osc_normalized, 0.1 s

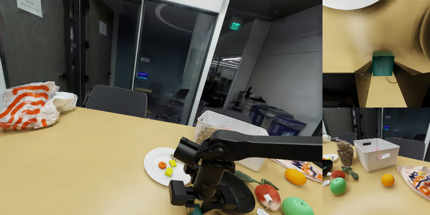R 258 353 32, 0 0 -100, -4 -100 0, 32. Camera 7 562 431, 93 -16 -32, -11 -98 19

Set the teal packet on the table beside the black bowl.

[0.000, 0.001, -0.008, -0.010, 0.000, -0.002, -0.15]
